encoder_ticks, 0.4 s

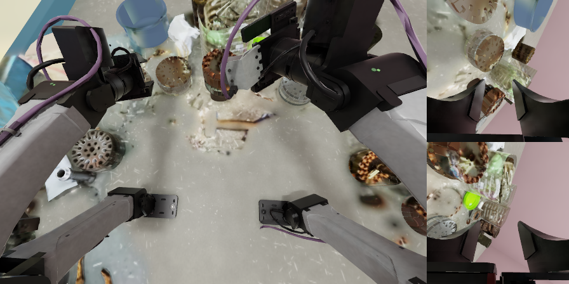R joints 21 71 63 -20 -9 -99, 384 -92 270, 75 46 -48, 37 31 88, 74. L joints 0 70 50 -22 -9 -97, 368 221 175, 74 15 -65, 64 13 76, 52. Camera 52 -2 549, 29 5 -95, 5 -100 -3
2286,2860,2760,1821,1940,917,74,2052,2839,2615,1803,1948,941,52

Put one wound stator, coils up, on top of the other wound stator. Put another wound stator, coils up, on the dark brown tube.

2287,2884,2754,1747,1944,933,74,2052,2839,2615,1803,1948,941,51
